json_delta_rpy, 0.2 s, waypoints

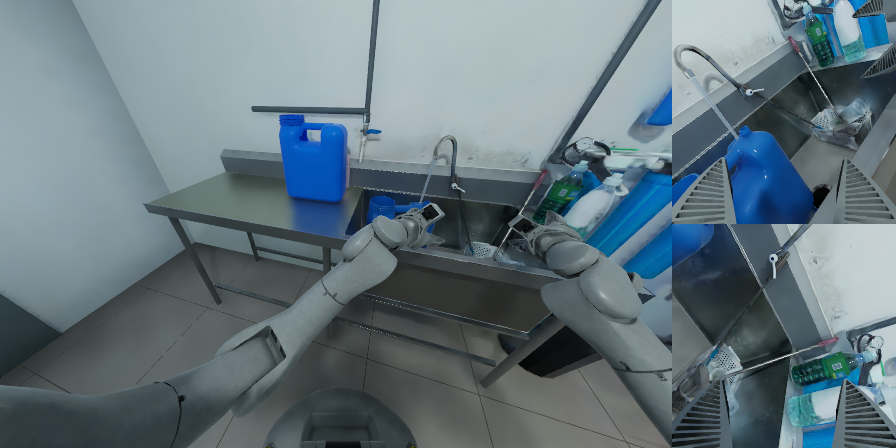R 545 -607 467, 79 -54 -27, -1 -46 89, 119. L 573 -290 458, 66 -68 -34, -74 -48 -47, 119. Base. Camera 46 24 806, 84 -1 -55, 0 -100 1

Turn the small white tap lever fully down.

{"right": {"position": {"x": -0.2, "y": -0.2, "z": -0.3}}, "left": {"position": {"x": -0.1, "y": -0.1, "z": -0.1}}, "base": {"forward": 7.4, "left": -7.1, "turn_left": 0.7}}
